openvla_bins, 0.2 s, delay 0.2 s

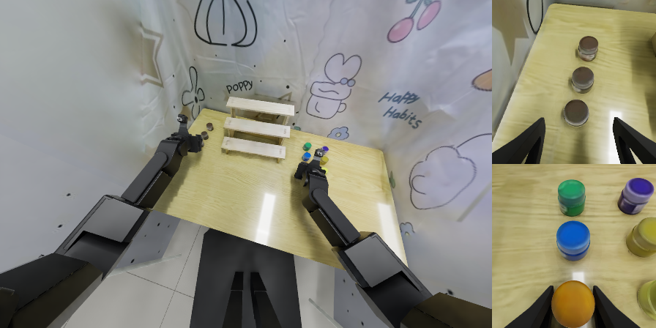R 271 11 623, 22 -34 91, 95 28 -13, 34. L -230 -112 613, 8 -37 93, 99 11 -4, 59. Base. Camera 573, 1 -48 -88

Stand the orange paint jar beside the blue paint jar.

127 128 128 128 128 128 154 128 128 128 128 128 128 153 128 128 128
